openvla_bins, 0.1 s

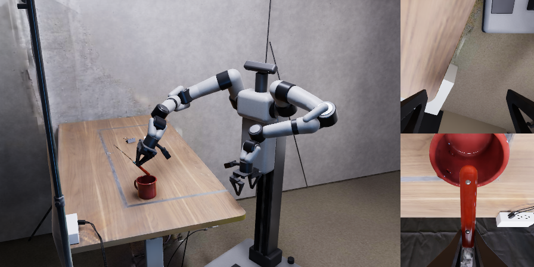R -265 128 1627, -50 85 13, 32 33 -89, 14. L 192 241 1627, -1 95 32, 72 -22 66, 89. Base. Camera 841, 0 -94 -34

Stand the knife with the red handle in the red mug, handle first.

126 127 127 128 127 130 0 128 128 128 128 128 128 253 128 128 128
